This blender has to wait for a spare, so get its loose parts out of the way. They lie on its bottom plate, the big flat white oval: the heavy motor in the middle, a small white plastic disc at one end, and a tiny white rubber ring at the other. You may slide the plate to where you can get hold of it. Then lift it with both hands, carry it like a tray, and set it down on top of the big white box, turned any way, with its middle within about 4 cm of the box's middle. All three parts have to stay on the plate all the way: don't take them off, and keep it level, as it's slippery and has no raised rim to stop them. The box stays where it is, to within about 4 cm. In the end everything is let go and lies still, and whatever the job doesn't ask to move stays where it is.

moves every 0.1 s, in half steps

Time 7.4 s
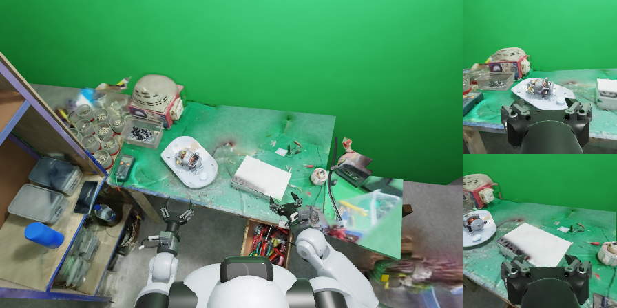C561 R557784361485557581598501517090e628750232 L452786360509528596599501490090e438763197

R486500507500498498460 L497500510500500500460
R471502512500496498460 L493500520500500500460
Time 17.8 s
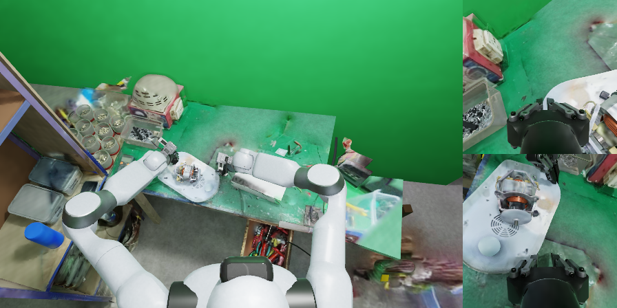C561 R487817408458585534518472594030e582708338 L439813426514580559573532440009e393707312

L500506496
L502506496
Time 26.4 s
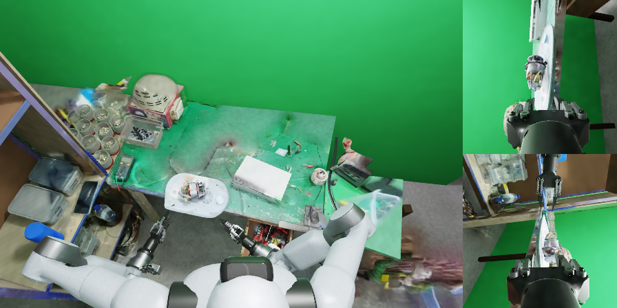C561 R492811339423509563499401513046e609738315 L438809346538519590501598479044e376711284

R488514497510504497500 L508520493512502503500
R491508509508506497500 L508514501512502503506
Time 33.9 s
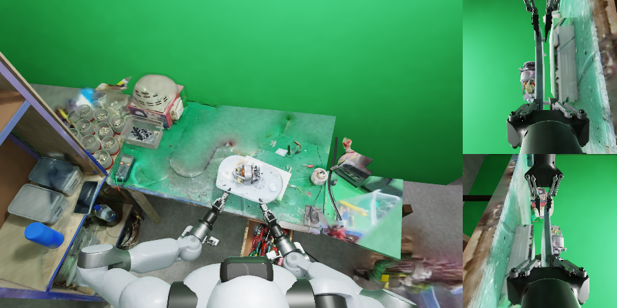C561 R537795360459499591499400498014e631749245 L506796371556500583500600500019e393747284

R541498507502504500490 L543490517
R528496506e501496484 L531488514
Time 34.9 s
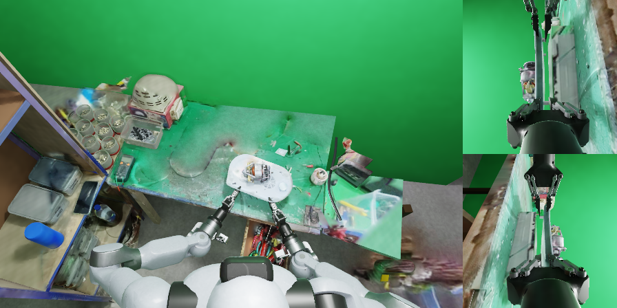C561 R546797361461499592499400499014e632747242 L517798374558500581500600500019e399753286

R508494503e495504488 L513486509e507514489
R504492504e495504488 L507482510e505512488
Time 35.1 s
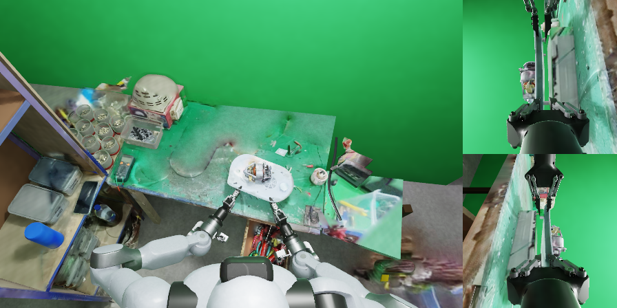C561 R547797361461499592499400499014e632747242 L517798374559501581500600499019e399754285

R502492502 L503482508
R500494502 L502484506
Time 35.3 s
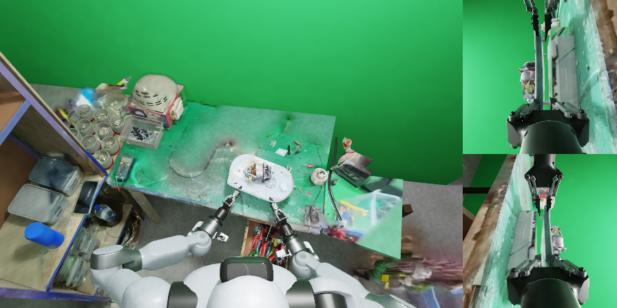C561 R547797361461499592499400499014e632747241 L518798374559501581500600499019e399755284

R500492502 L502482506
R500492502 L502482506
R500492502 L502482506
R500492502 L502482506
R500492502 L502482506
R500494502 L502484506
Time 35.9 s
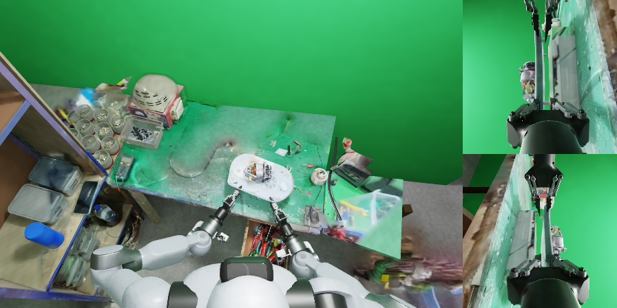C561 R547797362462498592499400498014e632747241 L518798374559500581500600500019e399755284

R500496502 L502488504
L500492504
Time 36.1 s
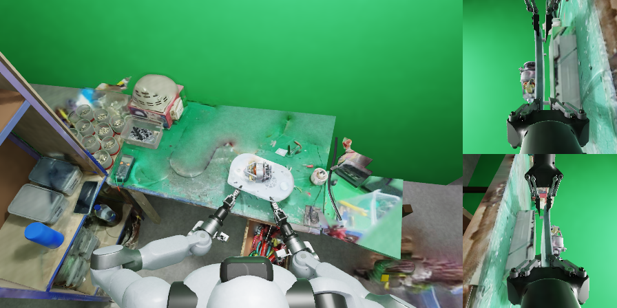C561 R548797362462498592499400498014e632747241 L518797375559500581500600500019e399755284

L500492504
L500494502
L500496502
L500496502
L500494502
L502496502
L502496502
L500496502
L500496502
L500496502
L500496502
R498506498 L500500502
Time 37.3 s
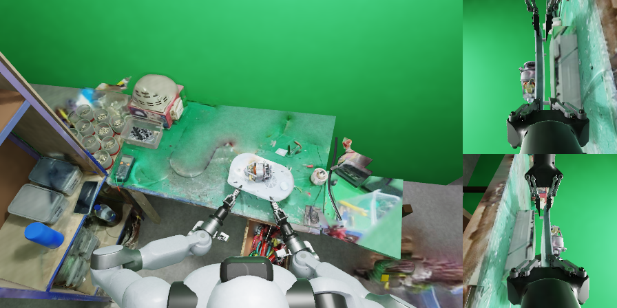C561 R547796362462498592499400497014e632747241 L518797375559500581501600500019e399755284

R498512498 L500506502
R500518498498500500490 L502514500
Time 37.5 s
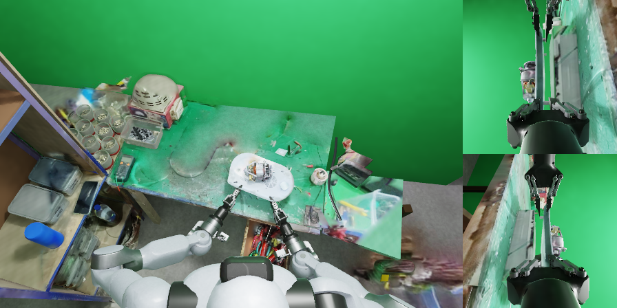C561 R548797362462498592499400497014e631748241 L518798375559499581501600501019e400755284

R500520498 L500516500498500500490
R500516498496500502490 L500512500e503512484
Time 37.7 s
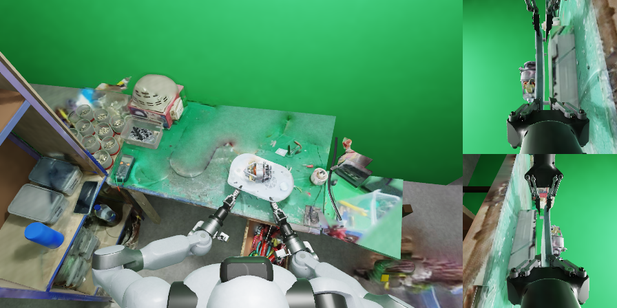C561 R548798362462498592500400498014e631748241 L518799375559500581501600500019e400756284

R500516498 L500512500e505514480
R500518498 L500516500498498500490
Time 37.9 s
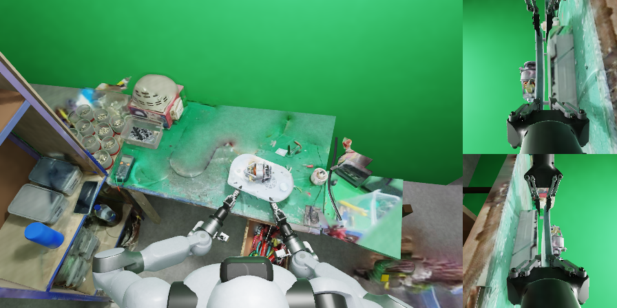C561 R548799362462498592500400498014e631749241 L518800375559499581501600500019e401757282

R500516498 L500514498
R500516496 L500514498
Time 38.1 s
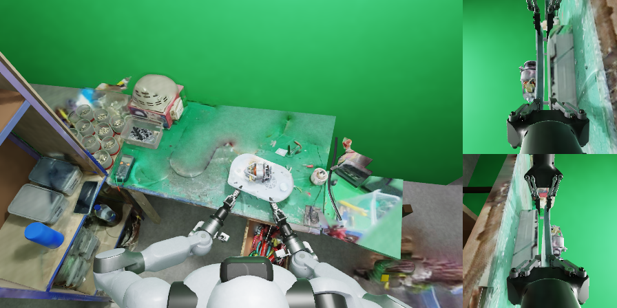C561 R548800362462498592500400498014e630749241 L518800375558499581501600500019e401758282

R498518496 L500518496496500502490
R500516496 L500516496
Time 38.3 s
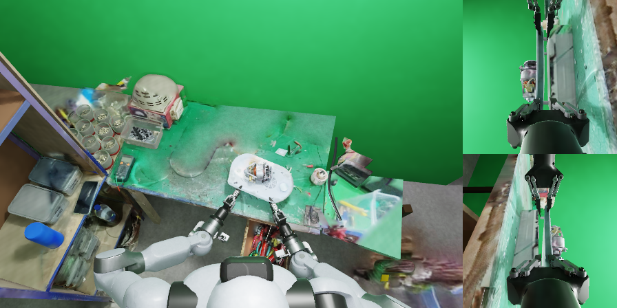C561 R547800362462498592500400498014e630750241 L518800376558499581501600500019e401758282

R500514496 L502514496e501506488
R500512496 L502514496e501506488
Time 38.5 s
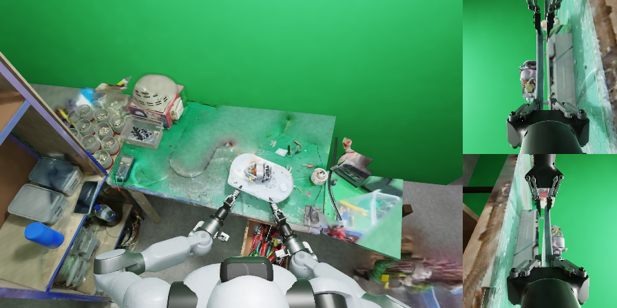C561 R547800362462498592500400497014e630750241 L518800376558500581500600500019e401758281

R500512496 L500514496
R500512496 L500512496
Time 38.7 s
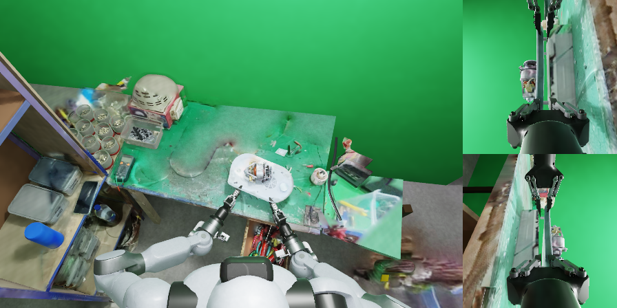C561 R547801362462498592500400498014e630750241 L518800376558500581500600500019e401759281

R500512496 L500512494
R500512496 L500514494
R500510496 L502512494
R500510496 L502512496
R500510498 L500512496
R500508498 L500512494
R500508496 L502512494
R500508496 L502512494
R500508498 L502512494
R500508498 L502512494
R500508496 L502512494
R500508496 L502512494
R500508498 L500510496
R500506498 L500508496
R500506498 L500508496
R500506498 L500506496
R500506498 L500506496
R500506498 L500506496
R500506498 L500506496
R500506498 L500506496
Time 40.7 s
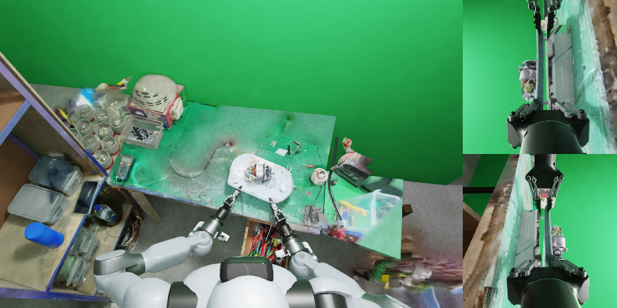C561 R547801362462498592500400498014e630750241 L518801376558500581500600499019e401759281

R500504498 L502506498
L502504498
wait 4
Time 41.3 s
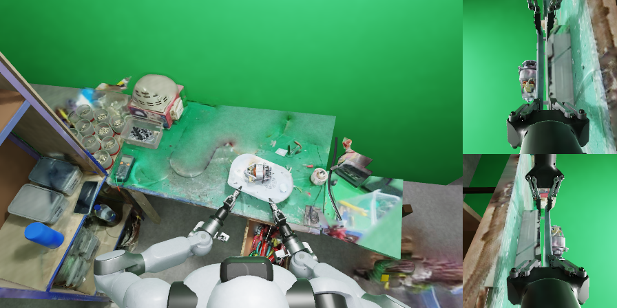C561 R547801362462498592500400498014e630750241 L518801375558501581500600499019e401759280

R500502498498500500540 L500502498500502500540
R500502500498500500540 L500502498500502500540
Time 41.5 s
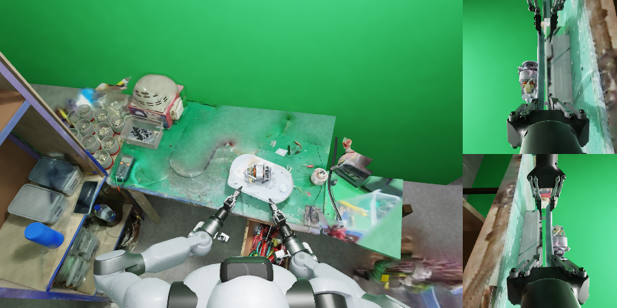C561 R547803361462501592500400501030e630750241 L518802375559501581500600499035e401759280

R500492502500500500540 L500500502500500500536
R500484506504500502522 L498500502500498500517
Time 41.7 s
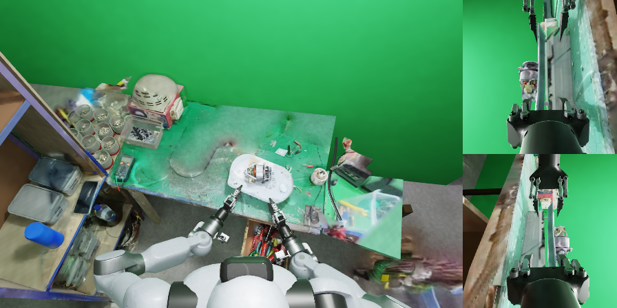C561 R547804361462502592500400502055e630750241 L518801375559501581500600499059e401759280

R500482506504500502509 L498500502500498502505
R500484506
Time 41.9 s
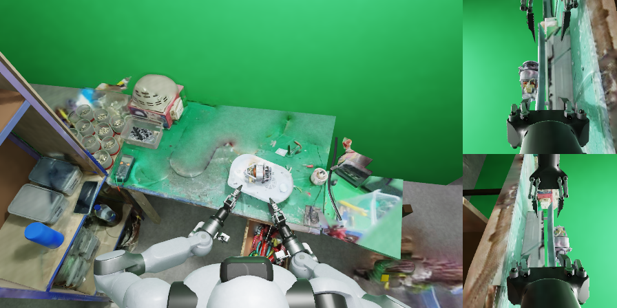C561 R547804361462502592500400502061e630750241 L518801375558501581500600499061e401759280

R500484506
R500484506 L496502502
R502484506 L496502502
R507486491 L489502491
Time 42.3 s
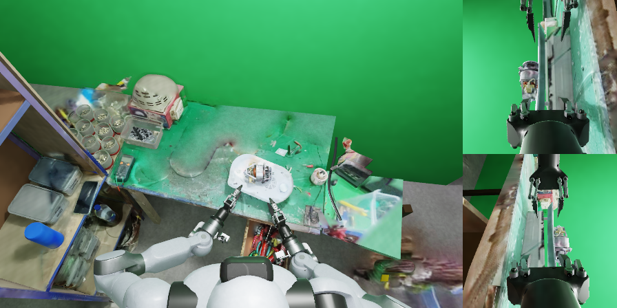C561 R547804360461502592500400502061e630749241 L518801375558501581500600499061e401758280

R513486479 L480504477
R521486460 L467506456
